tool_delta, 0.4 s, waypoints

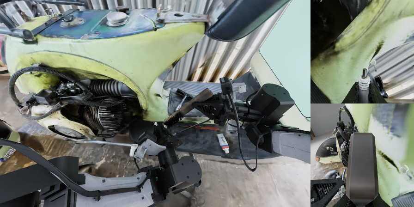R 135 333 256, -96 4 28, 28 27 92, 11. L 11 406 213, -23 4 97, 62 -76 17, 11. Camera 553, 0 79 61, 100 0 0

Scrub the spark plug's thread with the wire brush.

R500498500502500501489 L498521501498498502489
